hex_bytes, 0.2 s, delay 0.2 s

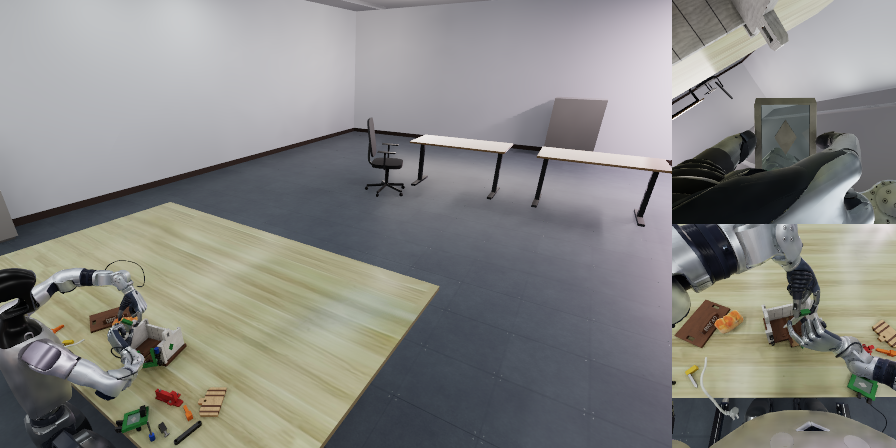R -795 910 1090, -9 2 100, -84 -53 -6, 43, tips -2 68 136, 0 125 134, -11 81 87, -26 81 86, -39 85 77. L -782 885 1094, -42 73 -54, 85 52 5, 48, tips -1 67 136, -1 130 135, 12 82 88, 27 82 88, 40 85 79. Camera 1109, 0 41 91, 100 0 0

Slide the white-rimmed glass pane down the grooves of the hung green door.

800800800800800800FFF8008008008008008008008008008008008008008008008078007FD8027E480A799800800800800800800800800800800800800800800800
